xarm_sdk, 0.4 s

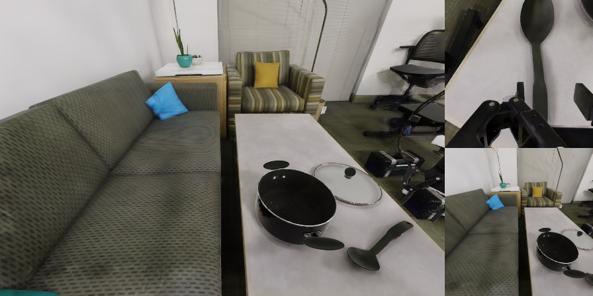R 473 -76 128, -16 52 -84, 96 28 -1, 58. Camera 264 474 526, 82 -13 -55, -17 -99 -1
arm.set_servo_cartesian([473.2, -75.6, 127.7, -179.5, -33.1, 106.0])
arm.set_gripper_position(552)

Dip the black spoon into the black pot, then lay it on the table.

arm.set_servo_cartesian([474.9, -75.9, 124.3, -179.6, -33.0, 106.2])
arm.set_gripper_position(560)
